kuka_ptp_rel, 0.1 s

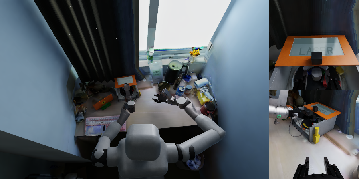R joints 51 63 -75 -89 57 0 29, 505 -159 113, 46 77 -44, 86 -52 0, 35. L joints -29 6 44 -77 -41 21 52, 628 94 85, 91 12 -40, 13 -99 0, 43. Camera -105 27 1335, 50 -1 -87, -5 -100 -2

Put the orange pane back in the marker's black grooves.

R: GRIP(35.7)
L: PTP_REL {A1 1.16, A2 2.34, A3 -0.62, A4 -6.72, A5 -2.48, A6 4.11, A7 2.19}
L: GRIP(41.9)
